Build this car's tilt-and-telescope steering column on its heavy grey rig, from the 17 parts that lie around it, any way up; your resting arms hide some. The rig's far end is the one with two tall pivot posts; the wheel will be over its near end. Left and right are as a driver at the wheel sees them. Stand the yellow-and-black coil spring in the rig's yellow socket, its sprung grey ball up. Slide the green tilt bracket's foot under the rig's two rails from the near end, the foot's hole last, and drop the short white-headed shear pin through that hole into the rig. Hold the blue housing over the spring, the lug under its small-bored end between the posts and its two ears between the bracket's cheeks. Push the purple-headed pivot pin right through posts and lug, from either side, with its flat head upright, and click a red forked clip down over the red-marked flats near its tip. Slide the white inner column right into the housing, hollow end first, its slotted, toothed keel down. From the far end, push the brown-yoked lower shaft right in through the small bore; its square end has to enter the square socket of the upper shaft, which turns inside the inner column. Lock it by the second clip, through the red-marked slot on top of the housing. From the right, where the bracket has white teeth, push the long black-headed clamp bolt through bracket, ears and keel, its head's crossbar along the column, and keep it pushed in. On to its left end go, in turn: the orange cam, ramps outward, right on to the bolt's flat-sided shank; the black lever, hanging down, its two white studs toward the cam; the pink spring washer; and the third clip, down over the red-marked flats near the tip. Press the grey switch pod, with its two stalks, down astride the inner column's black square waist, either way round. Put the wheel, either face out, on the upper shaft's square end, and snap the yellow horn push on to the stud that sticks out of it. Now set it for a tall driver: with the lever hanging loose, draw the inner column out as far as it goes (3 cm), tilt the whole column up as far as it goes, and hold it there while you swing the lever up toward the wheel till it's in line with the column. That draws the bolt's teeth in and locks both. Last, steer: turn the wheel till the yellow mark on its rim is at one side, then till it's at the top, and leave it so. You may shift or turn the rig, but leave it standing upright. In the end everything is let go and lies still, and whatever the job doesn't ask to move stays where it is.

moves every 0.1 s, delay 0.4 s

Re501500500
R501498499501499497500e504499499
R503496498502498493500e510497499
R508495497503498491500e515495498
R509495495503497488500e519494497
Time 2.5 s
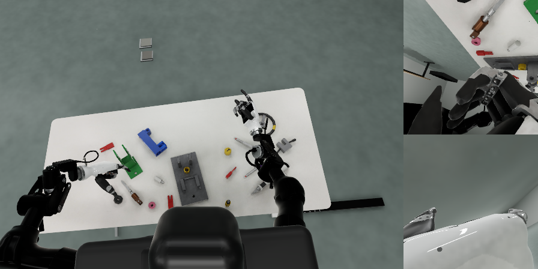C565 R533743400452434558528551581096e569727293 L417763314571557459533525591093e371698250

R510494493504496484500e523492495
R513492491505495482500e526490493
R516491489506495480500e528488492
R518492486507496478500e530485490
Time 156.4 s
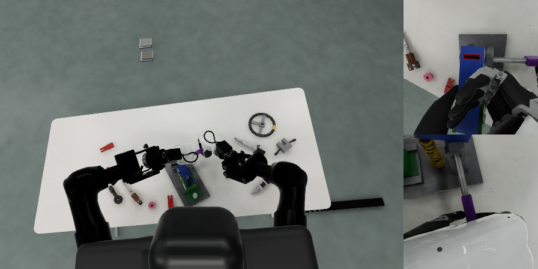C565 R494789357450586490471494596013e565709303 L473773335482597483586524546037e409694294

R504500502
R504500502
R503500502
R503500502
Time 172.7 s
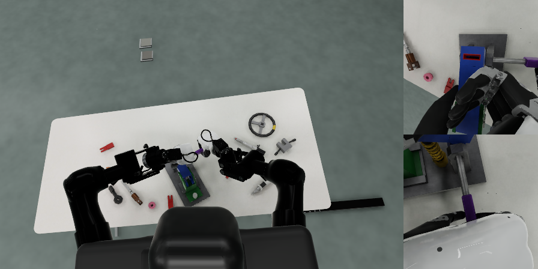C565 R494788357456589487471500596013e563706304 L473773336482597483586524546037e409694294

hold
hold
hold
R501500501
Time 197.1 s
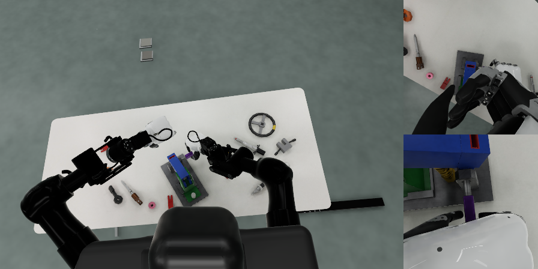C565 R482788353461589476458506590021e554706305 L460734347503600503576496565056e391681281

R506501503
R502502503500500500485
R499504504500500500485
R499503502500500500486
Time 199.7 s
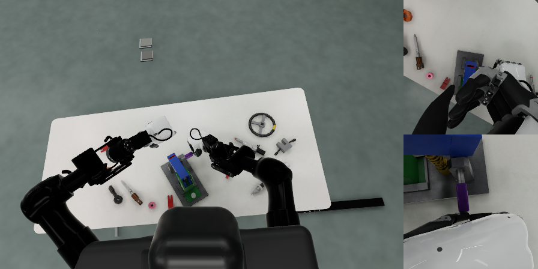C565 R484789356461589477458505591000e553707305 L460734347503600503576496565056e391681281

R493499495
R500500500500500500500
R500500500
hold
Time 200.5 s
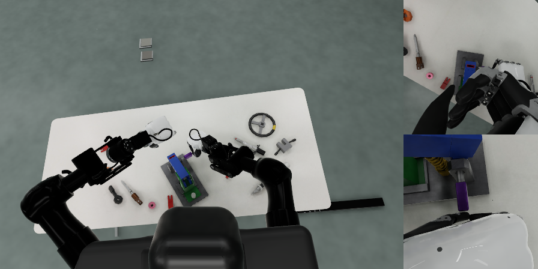C565 R484789355462589477459505591000e553707305 L460734347503600503576496565056e391681281

R499498500
R498499499
R497499498
R496499498
R496499498
R496499498
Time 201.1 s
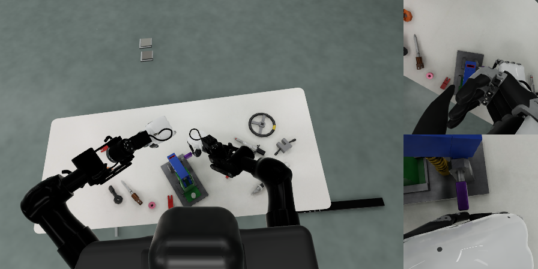C565 R484789356462590478459505591000e553706305 L460734347503600503576496565056e391681281

R496499498
R495499498
R495499497
R495498497
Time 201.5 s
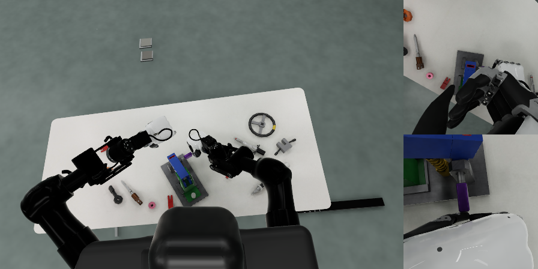C565 R484789355462590478459505591000e553707305 L460734347503600503576496565056e391681281

R495498498
R495499498
R495499497
R496499497
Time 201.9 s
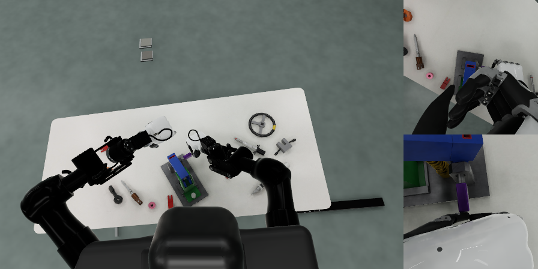C565 R483789355462590478459505591000e553707305 L460734347503600503576496565056e391681281

R495499497
R495499498
R495499498
R496499498e501505499
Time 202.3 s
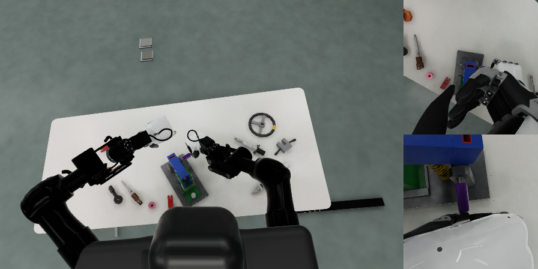C565 R482789354462590478459505591000e552707305 L460734347503600503576496565056e391681281

R495499498e501505499
R496501496
R496500497
R497500497
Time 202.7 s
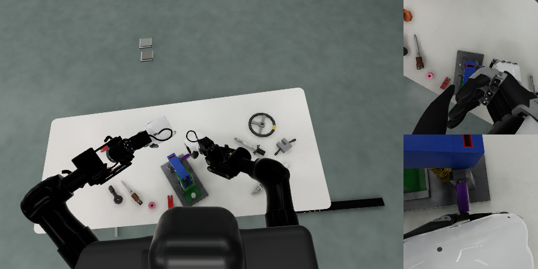C565 R481788354462590478459505591000e552707305 L460734347503600503576496565056e391681281

R497500497
R497500497
R497500497
R497500497
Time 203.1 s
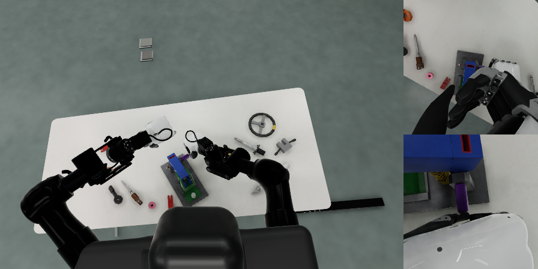C565 R480788354462590478459505591000e552708305 L460734347503600503576496565056e391681281

R497500497
R497500498
R497500498
R498500498
R499500498
R499500498
hold
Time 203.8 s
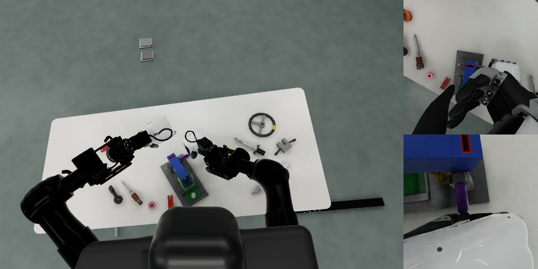C565 R480788353462590478459505591000e552708305 L460734347503600503576496565056e391681281

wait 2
R510500506
R520500512
R529494520
R533488525
R524488521
R520478520
R519466521
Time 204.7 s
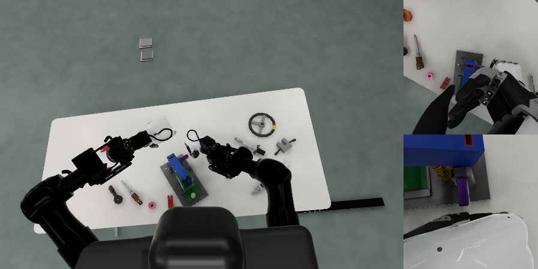C565 R484788355461589476458506590000e554707305 L460734347503600503576496565056e391681281

R521458526
R521458525
R520459525
R520459525
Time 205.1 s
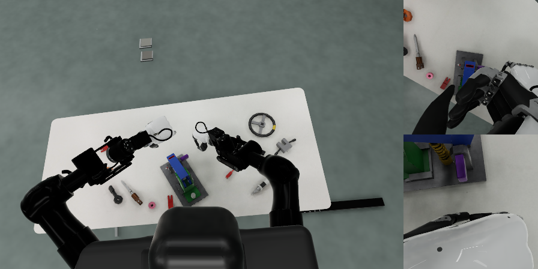C565 R492779362462589476458506590000e559701305 L460734347503600503576496565056e391681281

R513475517
R507490509
R504499503
R504499503
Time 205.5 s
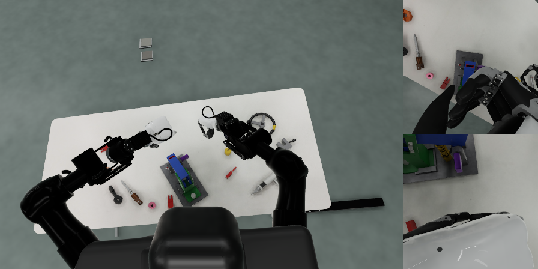C565 R499764370462589476457506590000e562694306 L460734347503600503576496565056e391681281

R504499503
R504499503
R503499503
R502499502
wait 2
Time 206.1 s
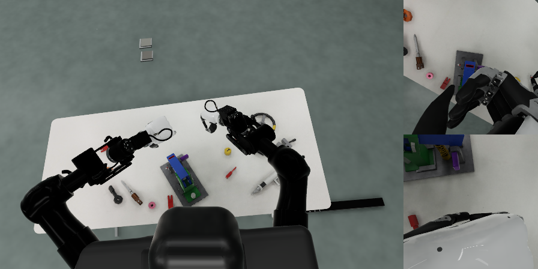C565 R500761371461589477458505591000e562692306 L460734347503600503576496565056e391681281

hold
hold
L499505496499502500500e498501498
L498517484497508499500e491503492
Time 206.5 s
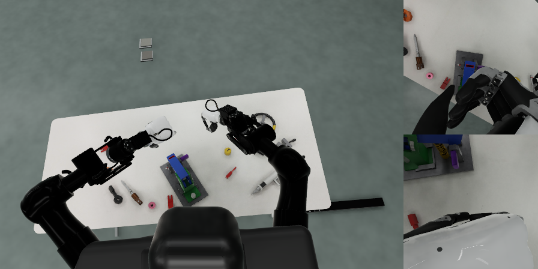C565 R500761372461589477459505591000e562692306 L460734347503600503576496565056e391681280

L494530468493515497500e483506485
L489538453490519496500e479508479
L485538445489520497500e479508476
L485531447490518498500e482506478
L489520464493511498500e489504485
L495508485497504499500e495501493
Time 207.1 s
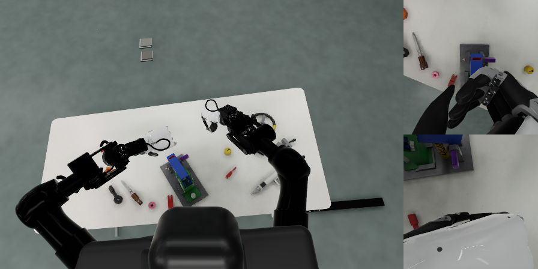C565 R500761372461589477459505591000e562692306 L459744335505600494588498548057e386683276

L498502497
hold
hold
hold
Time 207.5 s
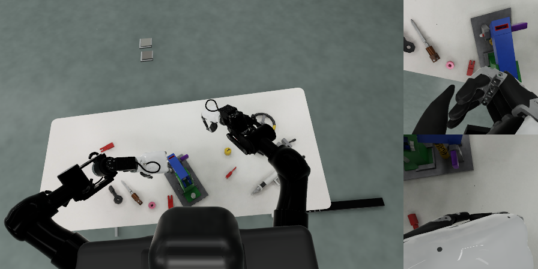C565 R500761372461589477459505591000e562692306 L455753320506598483595500532057e381685270

L499512498499501500500e500504501
L497540490497504500500e501515505
L496571474494509499500e502528509
L497585455490512498500e503536509
L500577445489512497500e503536506
L503551456492508497500e502526503
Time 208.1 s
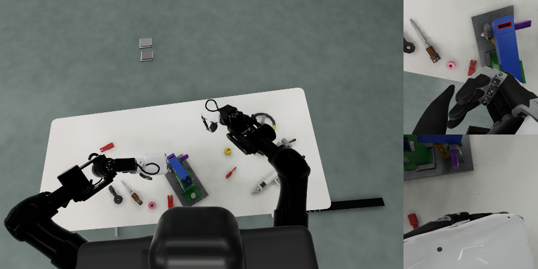C565 R500761372461589477459505591000e562692306 L454757319505598483596500529057e381687271

L503521479496503498500e501513501
L502505495
hold
hold
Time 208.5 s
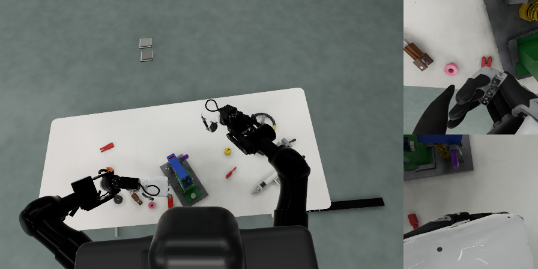C565 R500761372461589477459505591000e562692306 L452789300503595470599501513057e382698273

hold
hold
L506503500500500500491
L510507499500500500491
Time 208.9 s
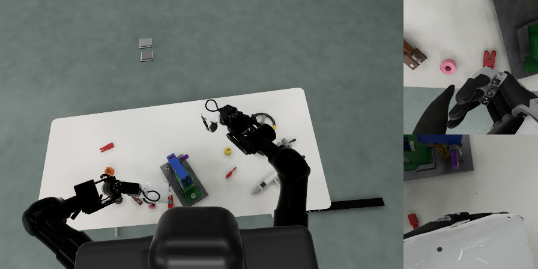C565 R500761372461589477459505591000e562692306 L452790299504595470599500512057e382700273

L512509497
L512509497
L512509497e510502512
L511510497e510501512
L513507500
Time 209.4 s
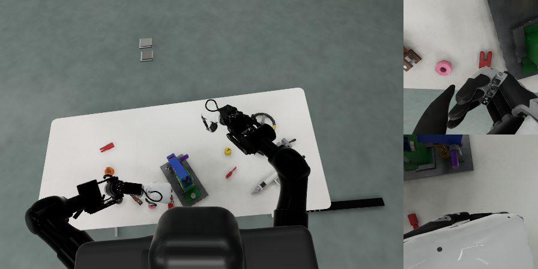C565 R500761372461589477459505591000e562692306 L455792299504595470599500512052e384702275

L511508498
L506511495
L503514495
L501510496
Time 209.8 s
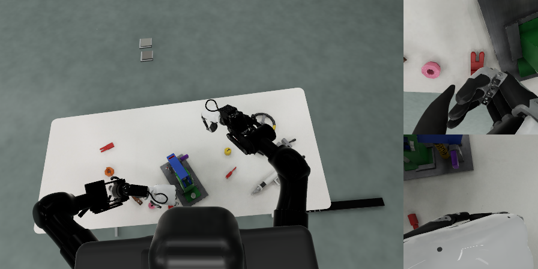C565 R500761372461589477459505591000e562692306 L460796298504595470599500512052e387704278

L501508496e506499506
L501508496e506498507
L503504501501500499477
L501503501500500500477
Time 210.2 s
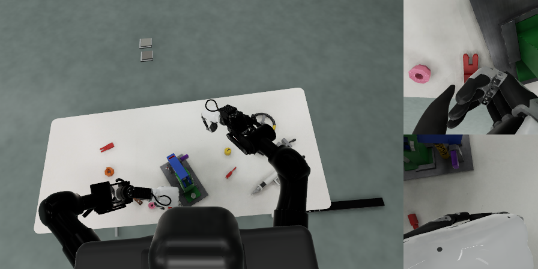C565 R500761372461589477459505591000e562692306 L461800297504595470599500512052e389706280

L499502500500500500467
L500501499500500500475
L499501499500500500484e503496504
L499501499500500501484e503496504
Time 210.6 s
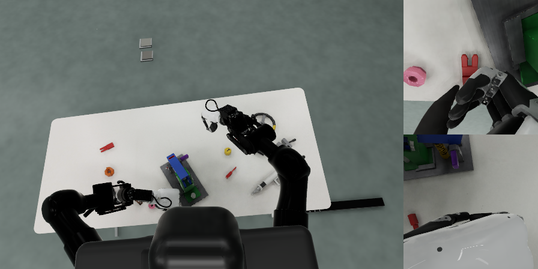C565 R500761372461589477459505591000e562692306 L462802296504595470599499512028e390706281

L499488500500501501484
L499475500
L500464496
L500459490
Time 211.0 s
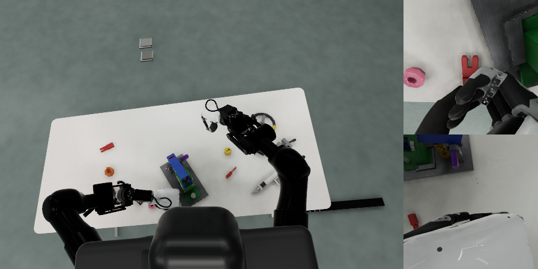C565 R500761372461589477459505591000e562692306 L462802296505595470599499512021e390705282

L500474495
L499491502
L498499501
hold
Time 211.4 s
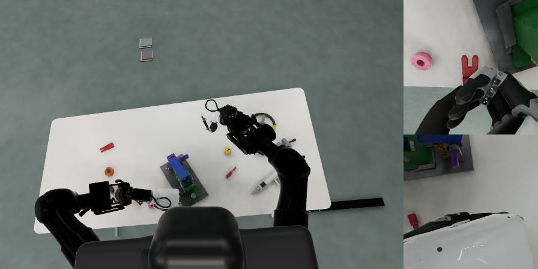C565 R500761372461589477459505591000e562692306 L462790292504595469599500511021e388699280

hold
hold
hold
hold
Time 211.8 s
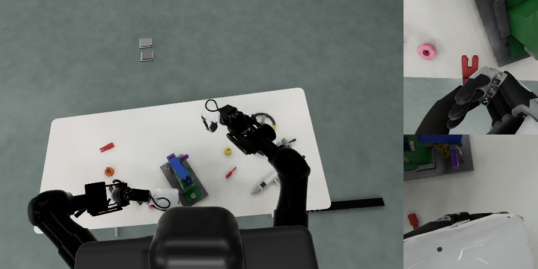C565 R500761372461589477459505591000e562692306 L462788293504595470599500512021e386696279

L504498498498499498490e499502499
L514493493495496494490e497507497
L525487487491492488490e494515493
L534479482486489482490e491522487
L538471482483487478490e489526483
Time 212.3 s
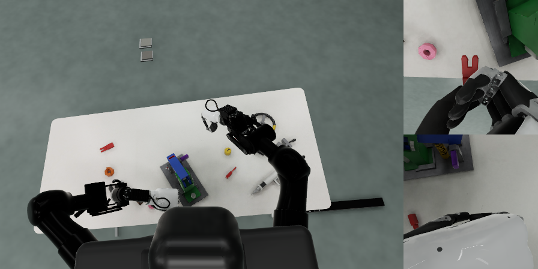C565 R500761372461589477459505591000e562692306 L463787292505595469599499512021e386697278

L536463484481485475490e489528478
L531455491479482473490e488529472
L522451499478481473490e488528468
L510451506479481473490e489525465
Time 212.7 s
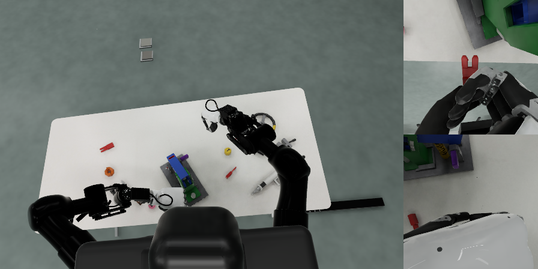C565 R500761372461589477459505591000e562692306 L477776288534584457593478529021e383704273

L499452513481480474490e490521463
L489458518483481477490e492516463
L482464519485482479490e494511465
L479471517487484482490e495507469
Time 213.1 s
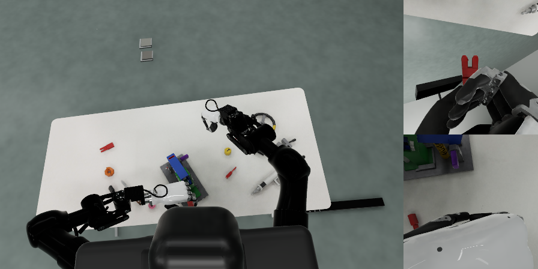C565 R500761372461589477459505591000e562692306 L488753290574547452566456561021e379714262

L479478514490487486490e496504474
L482486510493491491490e498502480
L489494505495495495490e499501488
L496500500497498498490e500501495
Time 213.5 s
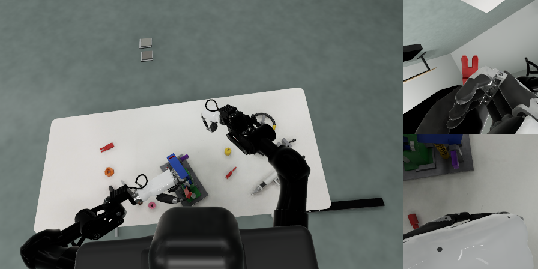C565 R500761372461589477459505591000e562692306 L482734300595511469532455583021e376719250

hold
hold
hold
hold
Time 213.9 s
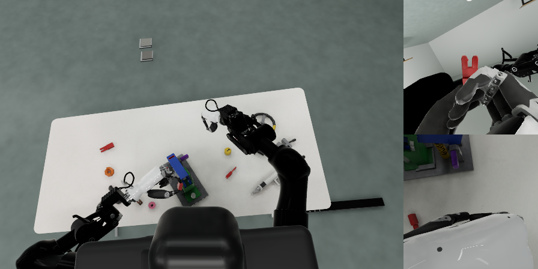C565 R500761372461589477459505591000e562692306 L477730303597500478521459589021e375720244

L498502507499498498490e502506500
L493507523497492493490e508519499
L486516542494483487490e518535496
L479529553490476483490e528547491
L471544554486472481490e537552485
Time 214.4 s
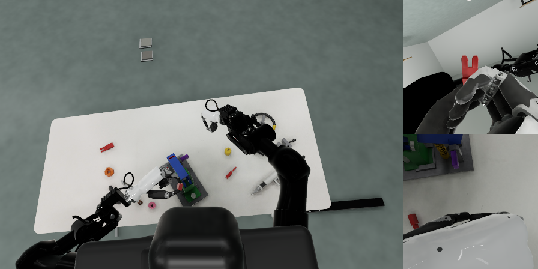C565 R500761372461589477459505591000e562692306 L476730304598500479519459589021e376723243

L466557546484471481490e543550480
L467565532483472483490e545542478
L474560518484477487490e539531480
L486541506489486492490e527518486
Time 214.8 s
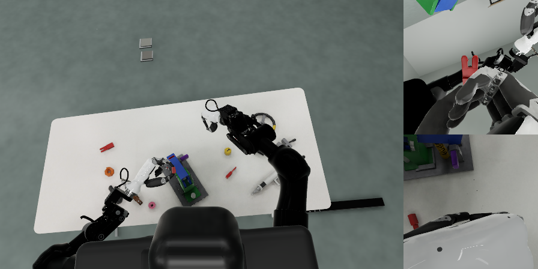C565 R500761372461589477459505591000e562692306 L466741325597479513481470593021e385736240

L497517501495494496490e512508494
L501504500
hold
hold
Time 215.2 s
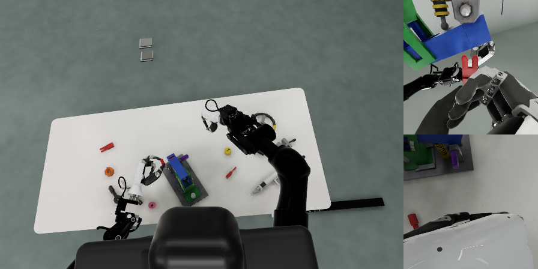C565 R500761372461589477459505591000e562692306 L455761335584470546450492586021e397748233

hold
L502501500
L503502501
L503502502
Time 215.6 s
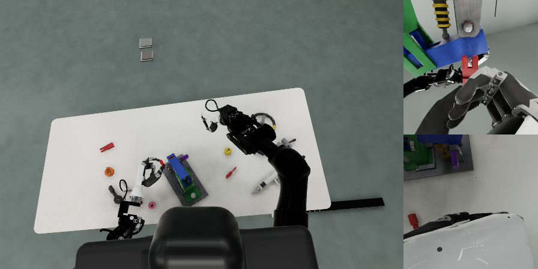C565 R500761372461589477459505591000e562692306 L454764335581469549447496585021e400750232

L503501502
L504501501e509505497
L504501501e510505496
L504504500
L503503501
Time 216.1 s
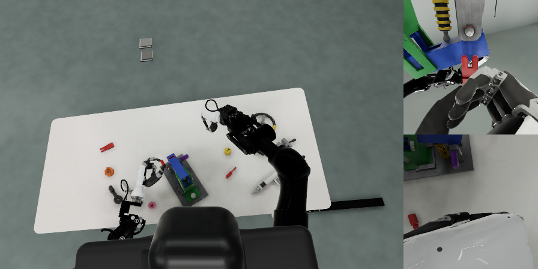C565 R500761372461589477459505591000e562692306 L455765335581469550447496585021e401751232

L503502502
L502502502
L502502501
L501503500e507503496
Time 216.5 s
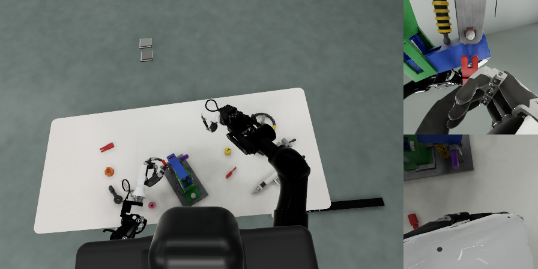C565 R500761372461589477459505591000e562692306 L456766336581469550447496585021e403752231

L501503500e507503496
L502505499
L501503499
L501502500
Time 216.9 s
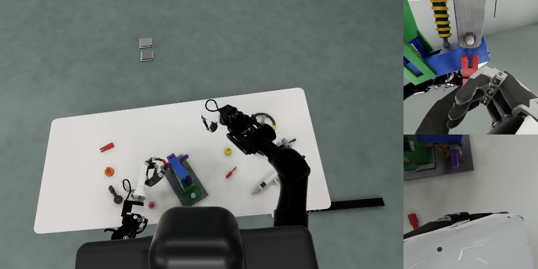C565 R500761372461589477459505591000e562692306 L457766336581469549447495585021e405753232

L501502500
L501502500
L501502500
hold
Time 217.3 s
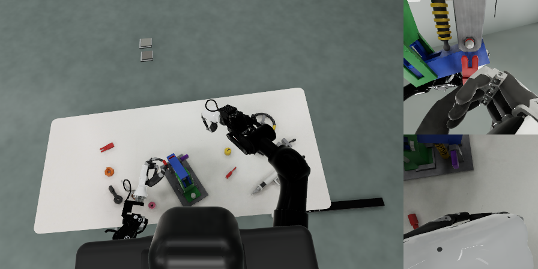C565 R500761372461589477459505591000e562692306 L457768336581469550447496585021e406753231

L501501500
L501502500
L501502501
L501501501
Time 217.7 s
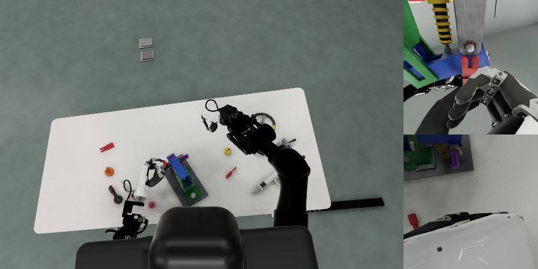C565 R500761372461589477459505591000e562692306 L457769336581469550447496585021e407754231

hold
Le504501497
Le504501497
L501501499
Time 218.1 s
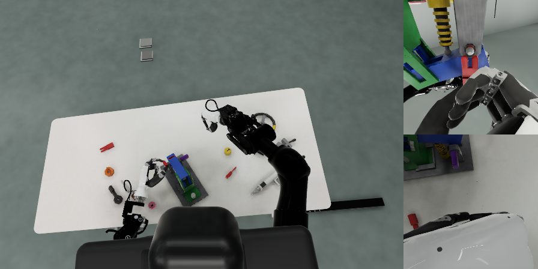C565 R500761372461589477459505591000e562692306 L457770336581469550447496585021e407754231

hold
hold
L500501501499500501490
L500502501
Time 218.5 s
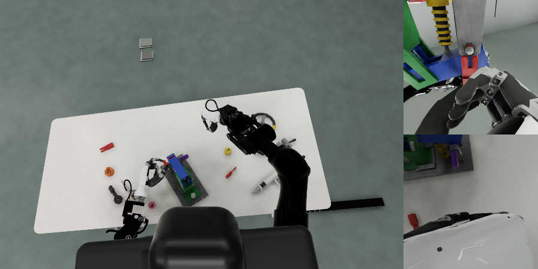C565 R500761372461589477459505591000e562692306 L457770336581469549447496585021e408754231

L500502501
L500502501
L500501501
L501501501
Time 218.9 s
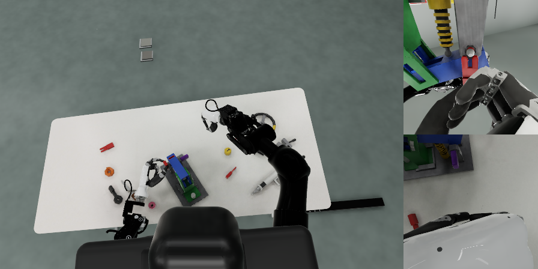C565 R500761372461589477459505591000e562692306 L457770336581470550447497585021e408754231

L501501501
L500501501
L500502501
L500502501
